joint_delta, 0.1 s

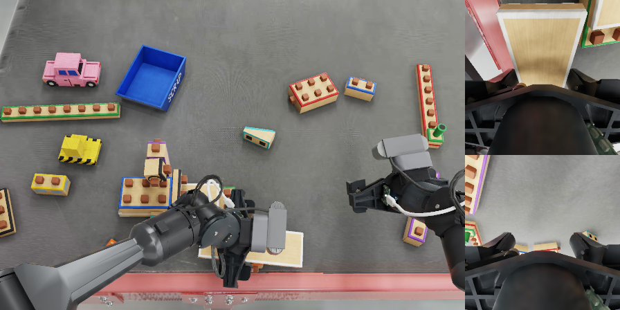R joints -13 67 -44 19 38 -30, 301 -300 133, 56 9 -82, -15 99 0, 76. L joints -51 103 -73 -11 45 51, 221 -66 55, 9 -36 -93, 98 -12 14, 63. Camera -6 -4 840, 46 -5 -88, -4 -100 3

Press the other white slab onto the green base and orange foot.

R500500500500500500502 L504505509491493519459
